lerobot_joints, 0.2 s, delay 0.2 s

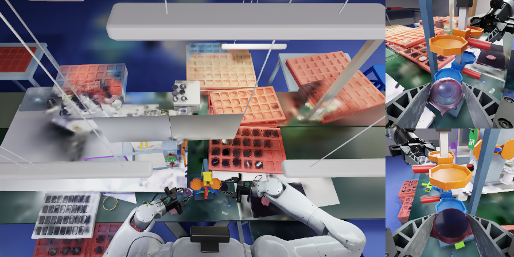R joints -28 -10 -10 -110 52 -13 37, 308 -111 191, 15 89 -44, 99 -16 1, 45. L joints 135 -43 -92 -136 -24 15 -24, 275 75 190, 54 -73 -42, -80 -60 1, 45. Camera 30 56 1284, 49 0 -87, 1 -100 1
{"right_j1.pos": -27.5, "right_j2.pos": -10.1, "right_j3.pos": -10.0, "right_j4.pos": -110.4, "right_j5.pos": 52.4, "right_j6.pos": -13.1, "right_j7.pos": 37.1, "right_grip.pos": 54, "left_j1.pos": 134.8, "left_j2.pos": -42.8, "left_j3.pos": -92.4, "left_j4.pos": -135.8, "left_j5.pos": -24.3, "left_j6.pos": 15.4, "left_j7.pos": -23.9, "left_grip.pos": 54}

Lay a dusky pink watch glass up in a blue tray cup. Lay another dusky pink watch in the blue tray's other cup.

{"right_j1.pos": -27.5, "right_j2.pos": -10.2, "right_j3.pos": -10.0, "right_j4.pos": -110.3, "right_j5.pos": 52.5, "right_j6.pos": -13.1, "right_j7.pos": 37.2, "right_grip.pos": 0, "left_j1.pos": 132.9, "left_j2.pos": -42.7, "left_j3.pos": -91.0, "left_j4.pos": -135.6, "left_j5.pos": -24.3, "left_j6.pos": 16.0, "left_j7.pos": -23.7, "left_grip.pos": 0}
